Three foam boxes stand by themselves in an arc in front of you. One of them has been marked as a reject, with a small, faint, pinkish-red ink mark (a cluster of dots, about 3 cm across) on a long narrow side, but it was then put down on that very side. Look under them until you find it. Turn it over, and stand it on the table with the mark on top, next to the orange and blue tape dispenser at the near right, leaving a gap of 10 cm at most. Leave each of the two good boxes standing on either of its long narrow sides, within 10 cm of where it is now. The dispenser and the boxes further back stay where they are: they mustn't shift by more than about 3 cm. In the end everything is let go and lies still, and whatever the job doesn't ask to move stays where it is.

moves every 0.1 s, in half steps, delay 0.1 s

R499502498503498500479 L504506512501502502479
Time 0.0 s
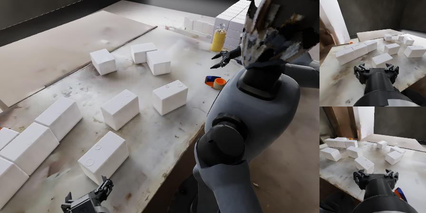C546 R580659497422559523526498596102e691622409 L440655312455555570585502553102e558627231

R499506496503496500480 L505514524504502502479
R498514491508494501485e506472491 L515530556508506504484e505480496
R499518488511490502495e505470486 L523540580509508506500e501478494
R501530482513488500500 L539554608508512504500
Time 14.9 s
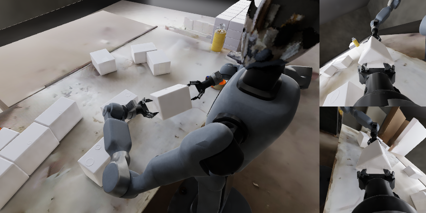C546 R543700469414546478457457579082e678640437 L498698444568542560547538420081e471660312

R507450460456488495500 L541452474479506456500
R505450464455490497500 L541454474479504456500
R506450465453492498500 L542452479476502455500
R507452467453494498500 L542454479476500455500
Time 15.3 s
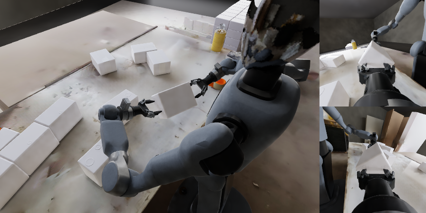C546 R547692462418540459450487586083e677635444 L502689437580529553553508416082e471659312

R505450471452496499500 L538454481476498455500e497496490
R504448472450496500500 L538458481475498456500e496494485
R503448478450500500500 L539462488473498460500
R505450484450502497500 L540456493471498462500
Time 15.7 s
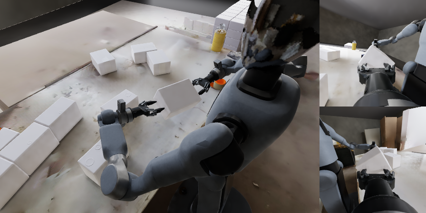C546 R549684458420525446449519584083e675632448 L504681432584514553555476420082e470659309

R504450489452506499500e500484510 L538456501472500466500
R502450496454508499500e502484506 L538456507474502469500
R502464496467506500500 L534464509482504479500
R500474497478504501500 L533472510489506488500e484480512
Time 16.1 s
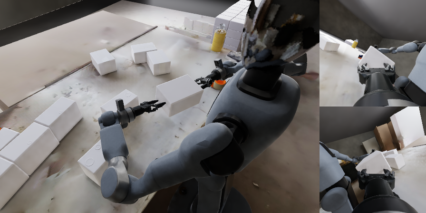C546 R551676458417510444454546576083e675630450 L506675432584506554549448430083e471659307

R496482495490502503500 L530482507495506494500e486480511
R494488492 L530494500499506498500
R496490491 L532498499500506497500
R494490492 L530496500502506499500
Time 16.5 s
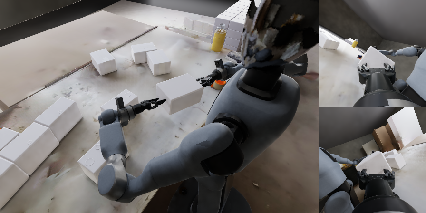C546 R551675458416506445456551574083e675631449 L506672433584505554547444432083e469656308

R494488492 L530496500502506499500
R494488492 L530496500502506499500
R494488492 L530494500502506499500
R494488492 L530494500500506497500
R494488492 L530496500500506497500
R494488492 L530496500502506499500
R494488492 L530496500502506499500
R494488492 L530496500502506499500
R494488492 L530496500502506499500
R495492494 L531496501501508502500
R498494494502498506500 L532498503500510507500
R502500499507498510500 L536500511500516517500
R504506502511498512500 L536500515499522526500e469452551
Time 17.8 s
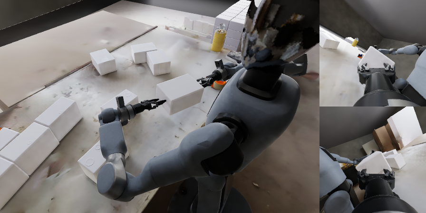C546 R552676458416506445455550574083e675631449 L507674434585510552548446431083e467654310

R504512509517500512500e494496509 L536504525503524533500e463438563
R504514515522500513500e494492512 L536512528505524539500
R501518522527498510500 L533516533506522541500
R498518524530498510500 L529512535509522541500
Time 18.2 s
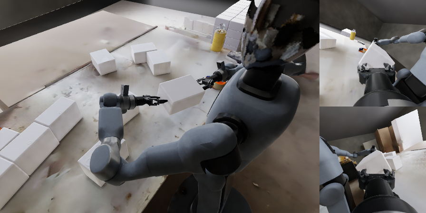C546 R554681462416509446452536580083e674631450 L509677438585532541552460425083e461644320

R491514532536498511500 L526514541513518540500
R488516534537498509500 L523514543516516541500
R486514538542500509500e493484518 L521518544519514541500e491458542
R486514541543500507500e495482514 L521514547522514539500e494464535
